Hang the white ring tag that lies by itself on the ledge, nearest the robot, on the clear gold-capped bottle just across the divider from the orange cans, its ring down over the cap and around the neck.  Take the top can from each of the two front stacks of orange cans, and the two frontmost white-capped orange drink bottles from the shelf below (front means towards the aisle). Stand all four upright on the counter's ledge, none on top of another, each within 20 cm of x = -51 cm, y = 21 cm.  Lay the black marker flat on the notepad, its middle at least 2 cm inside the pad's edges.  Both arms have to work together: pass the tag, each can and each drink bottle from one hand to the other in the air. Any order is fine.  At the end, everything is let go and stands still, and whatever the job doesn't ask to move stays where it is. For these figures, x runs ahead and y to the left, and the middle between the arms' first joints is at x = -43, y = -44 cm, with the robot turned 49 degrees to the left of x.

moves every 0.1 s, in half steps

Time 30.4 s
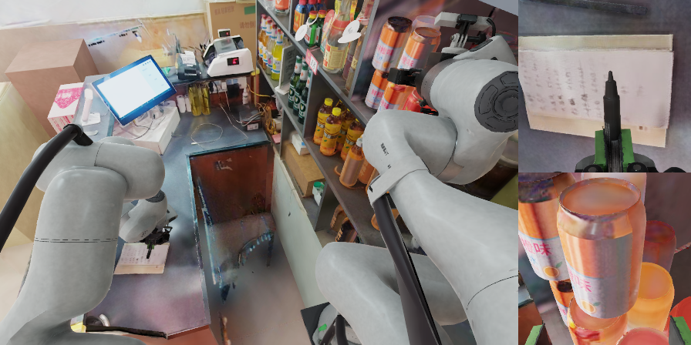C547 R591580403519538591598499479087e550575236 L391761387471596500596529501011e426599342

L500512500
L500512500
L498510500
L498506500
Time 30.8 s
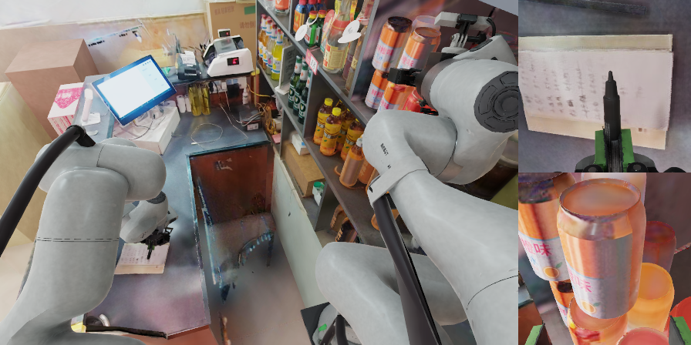C547 R591580403519538591598500479087e550575236 L391762387470595500595530501011e426600343

hold
hold
hold
L500496502
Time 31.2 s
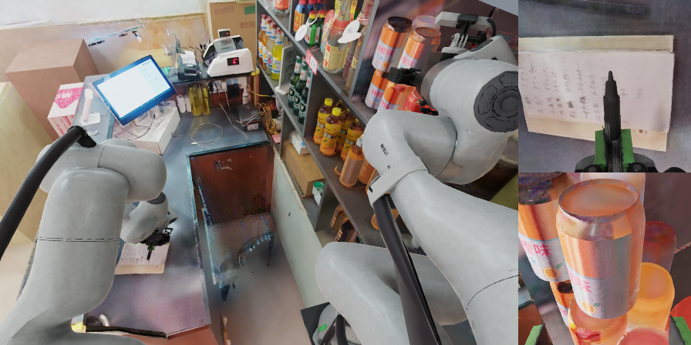C547 R591580403519537591598500479087e550575237 L391763387470595500595530501011e426602343

hold
R499504514 L502524500
R501508528 L502554498
R504510540 L502578498
R507514550 L502592498
R510510553 L500586500
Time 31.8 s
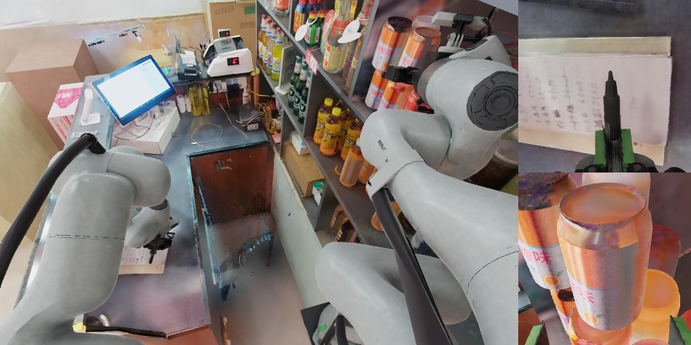C547 R591581406519536591598500479087e551571240 L392772386470596500596530500011e427609345

R512506555 L498572504
R512502553 L499556508
R514502553 L497544510
R513500549 L499526508
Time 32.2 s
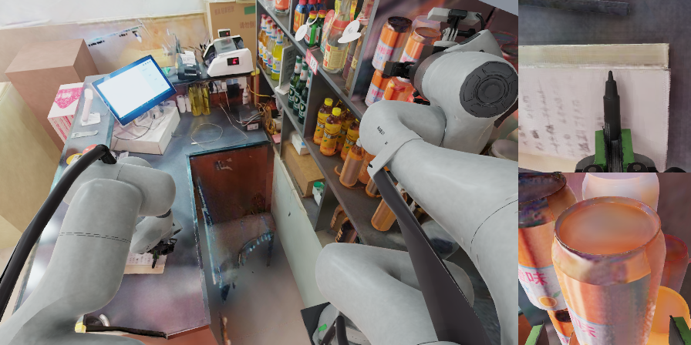C547 R592581413519537591598500479087e553563247 L392781386470595500595530499011e427618346

R513502547 L499514506
R511500533 L498506504
R508500521
R507500511
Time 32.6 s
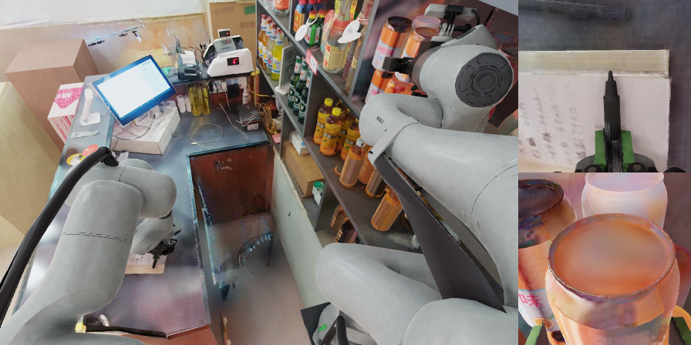C547 R593582418519538591598500479087e554559252 L391782386470595500595530499011e427619346

R504500504
R504500502500502500460 L500500500500496498516
R504500500500502500460 L500500500500496498516
R504500500500502500460 L502500500500498498516
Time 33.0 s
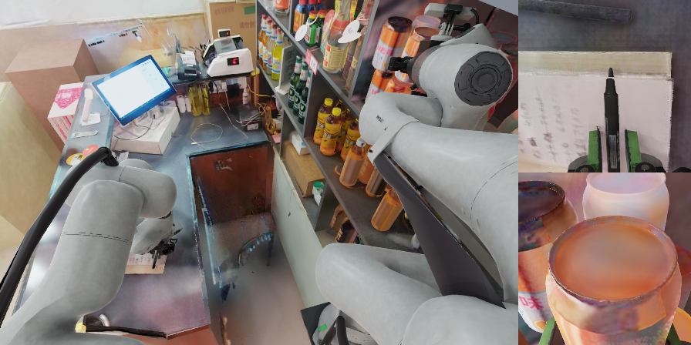C547 R593581418519537591598500479067e554559253 L391782387470595500595530501024e427619346

R506500499500502500476 L502500498500498498507
R506502499500502500481
R506502499500502500481
R506502499500502500481
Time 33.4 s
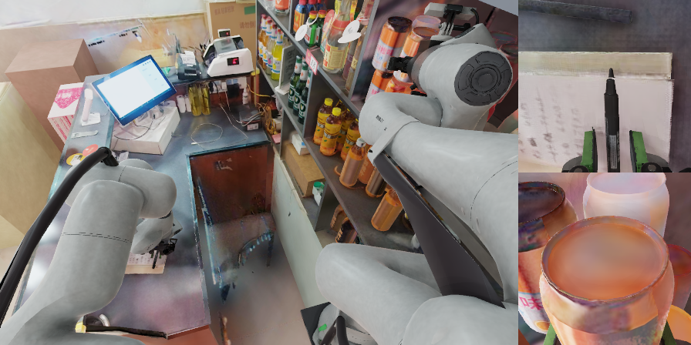C547 R593581418519537591598500479064e554559253 L391782387470595500595530501027e427619346

R506502499
R506502499
R506502499 L504500498
R506502499 L504500498
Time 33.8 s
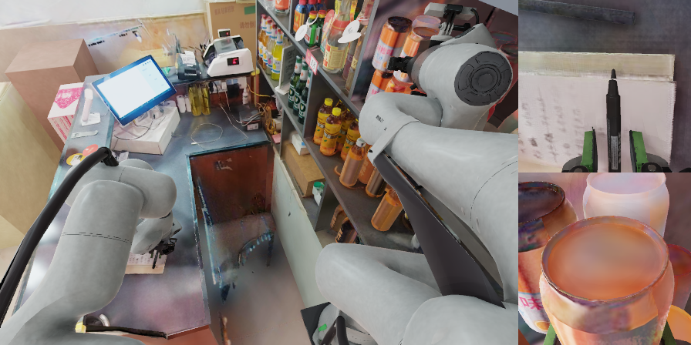C547 R593581418519537591598500479064e554559253 L391782387470595500595530502027e427619346

R505488493 L508470499
R503474488 L512440503
R493474467 L519390508
R483472448 L527344507
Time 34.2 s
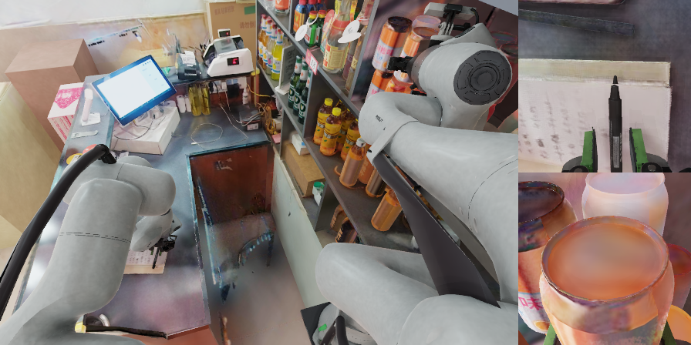C547 R593581418520538590598500479064e553559252 L392777390471596502596529502027e427614345

R465474431 L534306498
R449476419 L537284488492500501500
R421484420 L543278471492500501500
R400492424 L548280461492500499500
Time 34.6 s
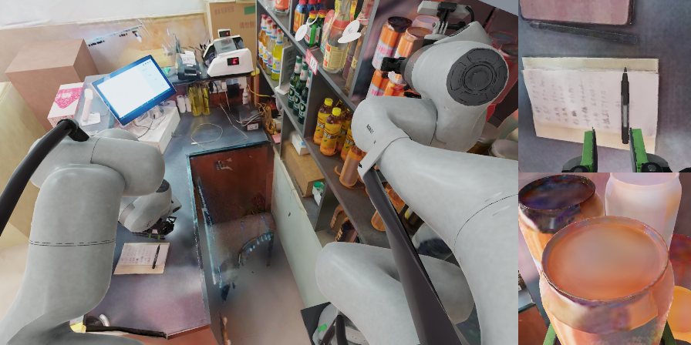C547 R585580412520539590598500479064e549566245 L396750394470595503595530502027e428591339

R385498436 L553286446494498499500
R382502444 L554292440494500499500
R382506452504498500490 L554296436494500499500
R387510457 L554298434494500501500
